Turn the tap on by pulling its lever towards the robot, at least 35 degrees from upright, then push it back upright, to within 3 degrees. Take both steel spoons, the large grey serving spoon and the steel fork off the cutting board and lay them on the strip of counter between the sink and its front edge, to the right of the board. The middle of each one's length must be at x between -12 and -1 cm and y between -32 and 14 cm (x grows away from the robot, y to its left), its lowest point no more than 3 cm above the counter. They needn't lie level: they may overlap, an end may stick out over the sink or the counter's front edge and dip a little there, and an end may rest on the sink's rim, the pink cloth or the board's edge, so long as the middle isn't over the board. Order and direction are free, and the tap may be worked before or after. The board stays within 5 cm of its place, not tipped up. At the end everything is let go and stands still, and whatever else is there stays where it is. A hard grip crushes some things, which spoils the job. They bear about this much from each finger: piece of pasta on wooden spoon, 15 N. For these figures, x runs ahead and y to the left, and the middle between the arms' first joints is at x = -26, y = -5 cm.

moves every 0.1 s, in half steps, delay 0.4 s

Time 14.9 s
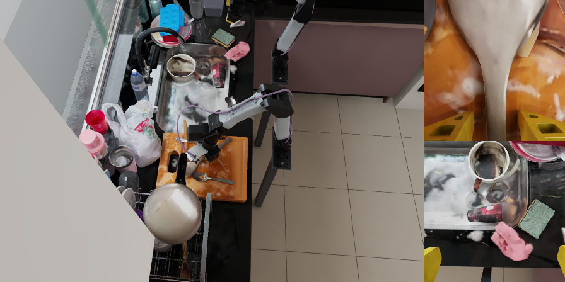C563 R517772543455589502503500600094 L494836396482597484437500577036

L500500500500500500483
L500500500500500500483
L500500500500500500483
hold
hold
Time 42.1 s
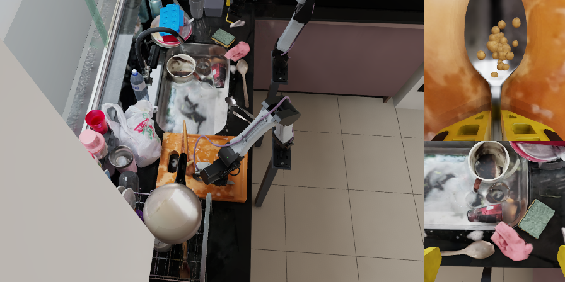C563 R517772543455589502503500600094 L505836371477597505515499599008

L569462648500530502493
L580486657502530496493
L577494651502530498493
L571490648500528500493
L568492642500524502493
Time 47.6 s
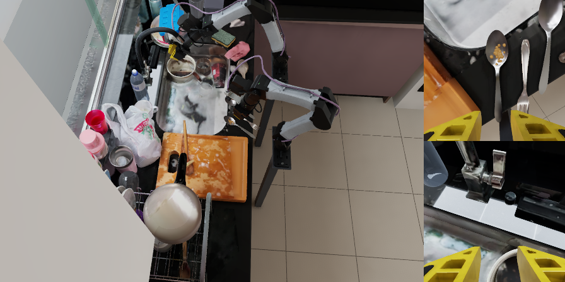C563 R447820523425561475470503595029 L532813439479597515560500580023

R483482486497496510500 L500492500
R485488487497496508500 L498494500
R487490487499496508500
R489494489499498506500
R493498491
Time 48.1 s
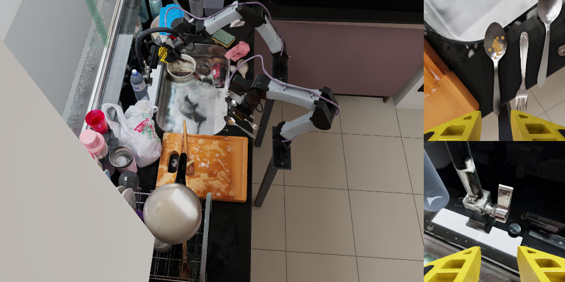C563 R438819519420552471466501594029 L533813439482597514560500580023

R497500494
hold
hold
hold
hold
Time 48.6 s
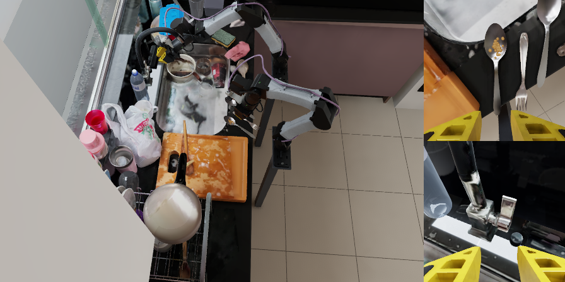C563 R436818518419549469465500594029 L533812439481597514560500580023

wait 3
R488504501
R476506502
R456512500
R448520499
R445528495499500494500
R451536493499500492500
R459540488499500490500
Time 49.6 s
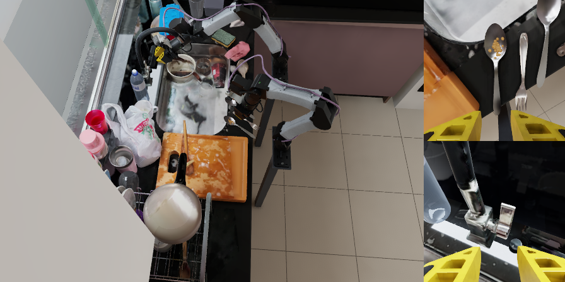C563 R433817517418547469465500594029 L533812439482597514560500580023

R464542483501500490500
R474540484501500490500
R483534488501502492500
R495528494501502492500
R500520500501502492500
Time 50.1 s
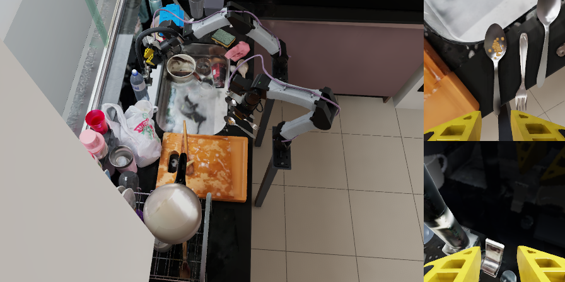C563 R420820517417546468464500593029 L533812439481597514560500580023

R502516504501502494500
R502514504501502494500
R504516504501504494500
R504516504501504494500
R504514504501502494500
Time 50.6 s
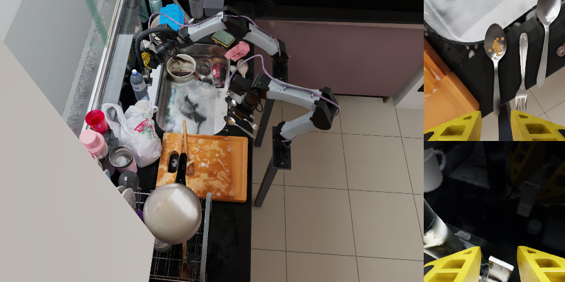C563 R416823514418547468463500593029 L533812439481597514560500580023

R504512502
R502508500
hold
hold
R498494498
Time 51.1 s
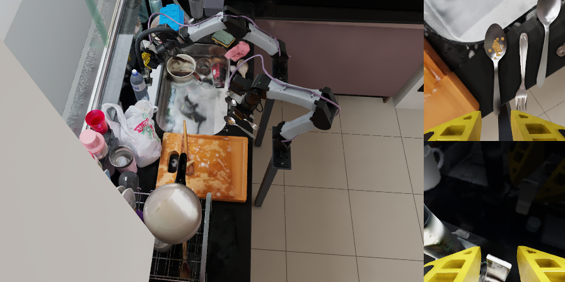C563 R417824515418549469464501593029 L533812439481597514560500580023

R500496498
hold
hold
R500498500500500502471
R500498500500500502471
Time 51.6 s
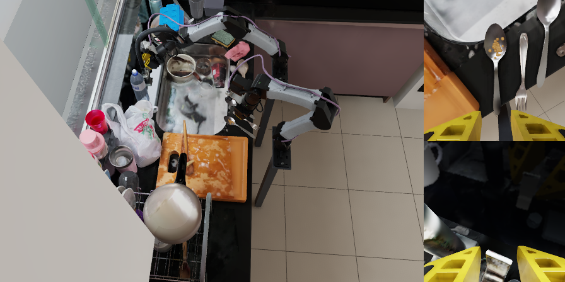C563 R417825515419550469465501594029 L533812439481597514560500580023

R500498500500500502483
R500498500502500502483
R500498500502500502483
R502498500503500508490
R504496500503500514490
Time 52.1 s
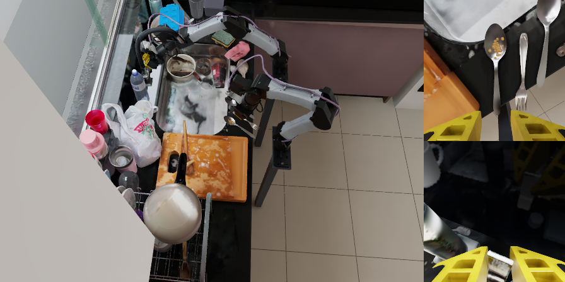C563 R417825515419550468465503594017 L533812439481597514560500580023

R508494499503500530490
R510494499504500542490
R514492499506500556490
R518492498508500563490
R520492498509500569490
R520494498509500573490
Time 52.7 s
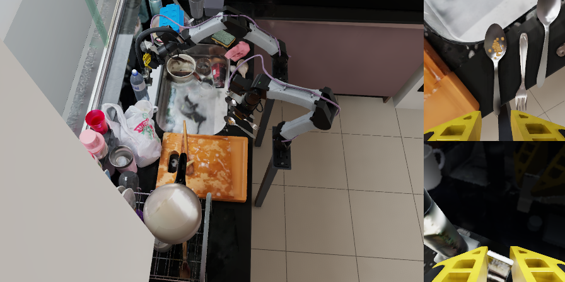C563 R418825514415543468465500594017 L533812439481597514560500580023

R520494498511500571490
R518494498511502567490
R514496499509504553490
R510494499508504539490
R504494500506504523490
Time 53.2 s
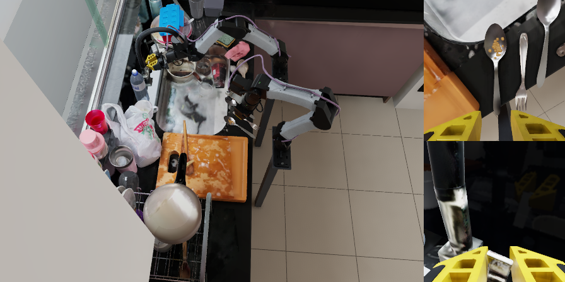C563 R421824514405507468468485593017 L533812439481597514560500580023

R502494500507504513490
R500494500507504507490
R500494500507504507490
R500494500507504507490
R498494500507504507490
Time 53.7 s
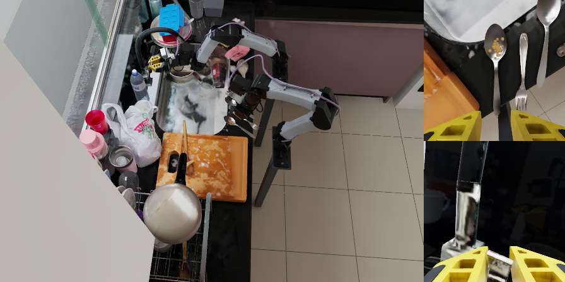C563 R423825514407483468472476593017 L533812439481597514560500580023

R498494500507504505490
R498494500507504505490
R498494500506504503490
R498494500506504503490
R498494500506504503490
R498494500504504504490
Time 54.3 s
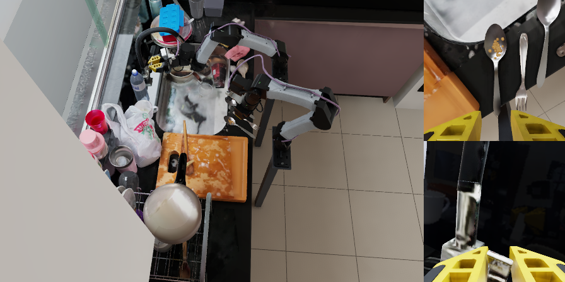C563 R424825514407481468473475593017 L533812439481597514560500580023

R498494500504504504490
R496494500506504497490
R494494501505504491490
R488494501503504474490
R484492502502502456490
R476494502501502434490
R472496503500502420490
R470500501499502412490
R470502503499502410490
R474506503498502418490
R478508502499504426490
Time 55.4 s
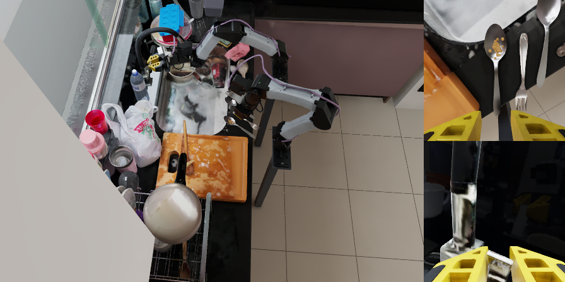C563 R422824514405498468469481593017 L533812439481597515560500580023

R486508501501506448490
R492506501500504464490
R496502500502504482490
R496502500499504492490
R496500500
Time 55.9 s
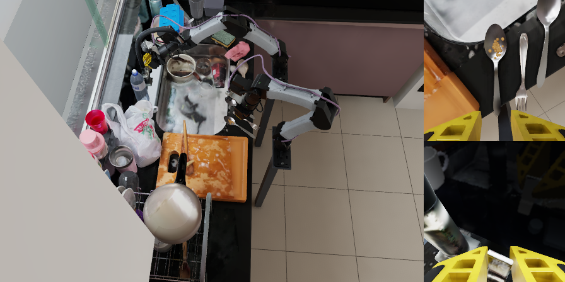C563 R418825514418545466463501593017 L533812439481597515560500580023

R496500500
R496500500
R496500500
R496500500
R496500500
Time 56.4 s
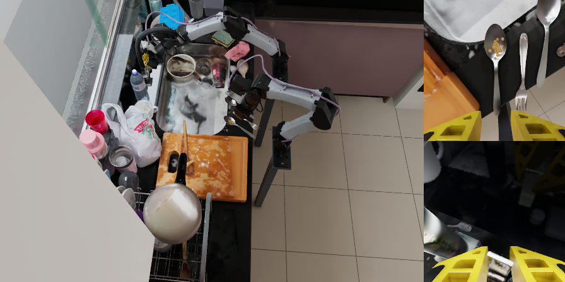C563 R417825515423555468464504593017 L533812439481597515560500580023

R496500500
R496500500
R496500500
R496500500
R496500500
R496500500498502500514
R496500500498502500514
R496500500496504498511
R502508502483506492500
R507514505479506488500
R508516503479506488500
R517508504481506490500
R524500504483504492500
R543488508485502495500
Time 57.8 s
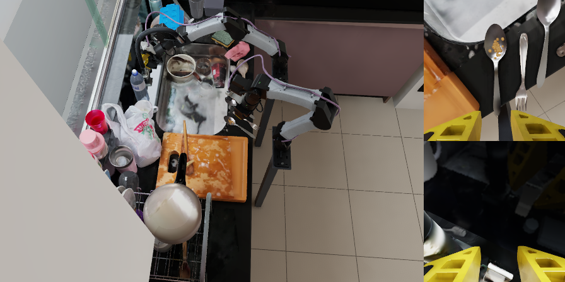C563 R415823514420553471462493592030 L533812439481597515560500580023

R556464515488502501500
R562434520491504509500
R555404523492504519500
R538394520492504523500
R526402520494502523500
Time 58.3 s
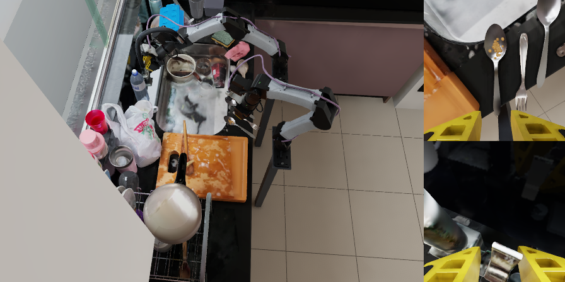C563 R420830514424557469463500593029 L533812439481597515560500580023

R515424513494502517500
R511448507493502511500
R509458505495502507500
R508460503494502505500
R509460505494502505500
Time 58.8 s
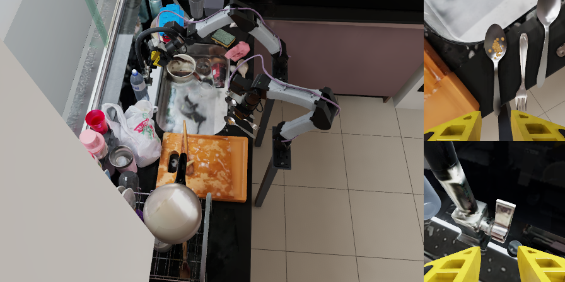C563 R429823518421553469463500593029 L533812439481597515560500580023

R509460505494502505500
R509462505494502505500
R504470504496502504500
R502486502
hold
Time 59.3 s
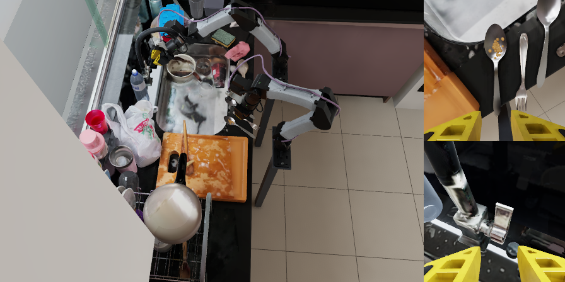C563 R429822518420551468463500593029 L533812439481597515560500580023

R502512500
R502510500
R500508500
R500508500
R500506500
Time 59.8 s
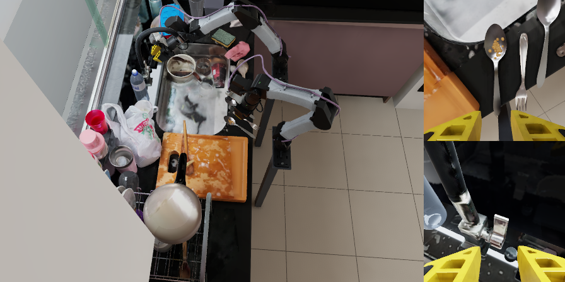C563 R430816518419548468464500593029 L533812439481597515560500580023

R500506500
R500506500
R500506500
R500506500
R500506500
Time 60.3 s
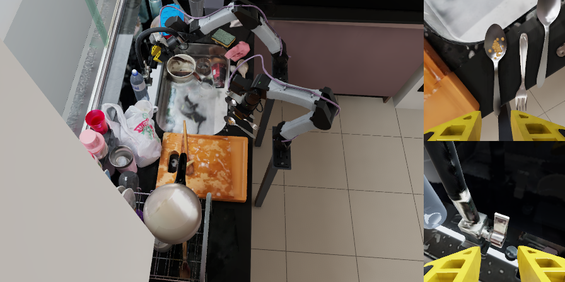C563 R430817518419549468464500593029 L533812439481597515560500580023

R500506500
R500506500
R500506500
R500506500
R500506500
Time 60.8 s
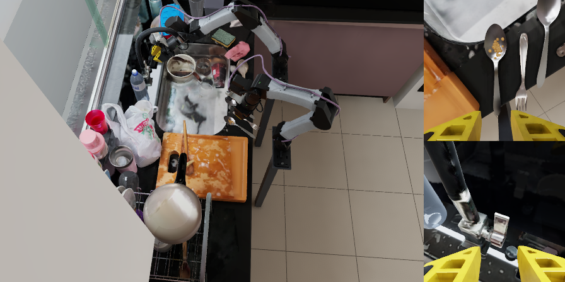C563 R430817518419549468464500593029 L533812439481597515560500580023

R500506500
R500504500
R500504500
R500504500
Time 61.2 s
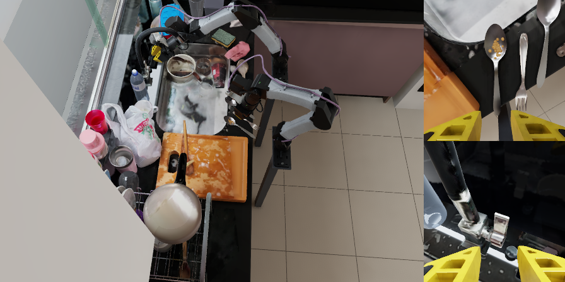C563 R430817518419549468464500593029 L533812439481597515560500580023

done
